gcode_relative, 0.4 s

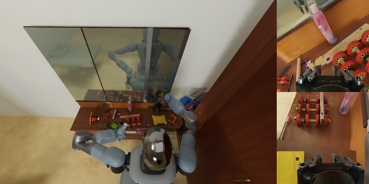R 633 -80 136, -3 51 -86, 99 15 6, 28. L 495 272 110, 80 6 -59, -28 -84 -46, 30. Camera -124 76 1340, 66 2 -75, 3 -100 0

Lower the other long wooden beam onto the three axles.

T1 G91 G1 X18.6 Y-85.5 Z18.2 A-7.1 B-3.4 C-1.8 S29.1
T2 G91 G1 X-3.7 Y2.1 Z-2.7 A5.0 B-5.7 C-6.8 S30.2
